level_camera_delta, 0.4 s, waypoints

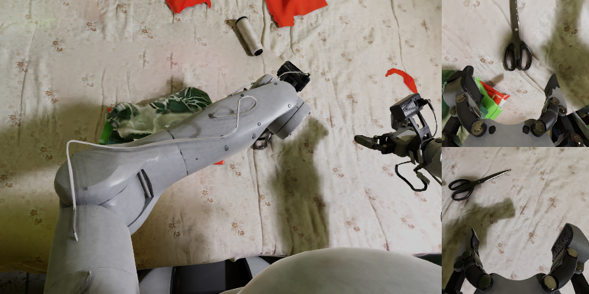R 514 696 293, -40 66 64, 85 -1 53, 121. L 249 732 307, 23 93 30, 78 0 -63, 106. Camera 854, 17 94 29, 98 -18 0

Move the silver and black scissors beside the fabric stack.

R500500500500500500499 L514579499491493507501
